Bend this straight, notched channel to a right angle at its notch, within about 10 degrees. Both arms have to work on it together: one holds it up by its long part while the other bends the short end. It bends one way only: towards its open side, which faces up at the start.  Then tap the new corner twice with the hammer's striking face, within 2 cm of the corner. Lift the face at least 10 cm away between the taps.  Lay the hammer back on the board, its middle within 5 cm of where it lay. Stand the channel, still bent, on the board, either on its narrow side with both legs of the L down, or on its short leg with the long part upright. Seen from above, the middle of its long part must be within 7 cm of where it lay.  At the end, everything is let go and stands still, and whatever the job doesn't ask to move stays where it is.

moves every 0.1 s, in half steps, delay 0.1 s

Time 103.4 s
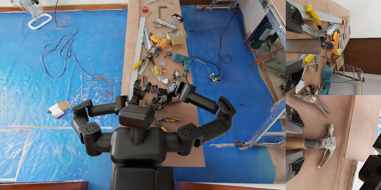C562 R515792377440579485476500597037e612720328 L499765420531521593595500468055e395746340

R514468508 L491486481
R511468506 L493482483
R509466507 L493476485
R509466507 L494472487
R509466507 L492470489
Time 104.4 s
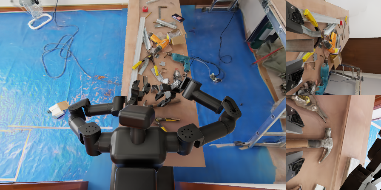C562 R520780378440578485476500597037e614715325 L497755412531522593595500468055e392743340

R503478506 L495476497e497502496
R501488504 L496488501e499506494
R500494502
R500494502
R498494502
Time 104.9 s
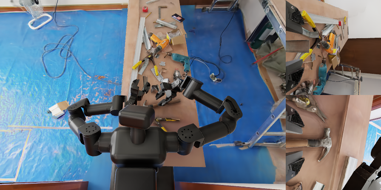C562 R521777379440579485476500597037e615714324 L497752412531521593595501468055e391742340

R498494502
R498494502
hold
hold
hold
hold
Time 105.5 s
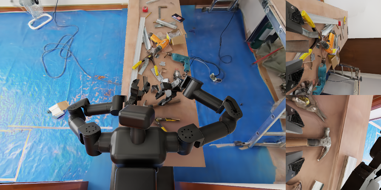C562 R520777379440579486476499597037e615714324 L497752412531521593595501468055e391742340

hold
hold
hold
hold
hold
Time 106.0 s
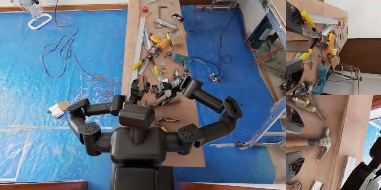C562 R520776379440578486476499597037e615714324 L497752412531521593595501468055e391742340

hold
hold
hold
hold
hold
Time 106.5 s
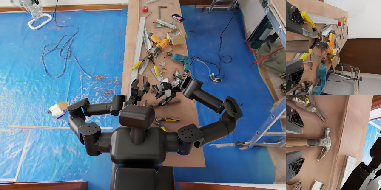C562 R520776379440578486476499597037e615714324 L496752412531521593595501468055e391742340

done
